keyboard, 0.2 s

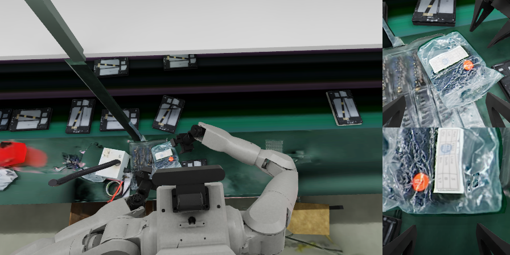R -91 1233 371, -55 81 -21, -35 1 94, 63. L -220 1144 217, 17 59 79, 98 0 -21, 87. Camera 1296, -1 93 38, 100 2 0

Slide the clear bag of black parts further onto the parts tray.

R> f18 q1 x1
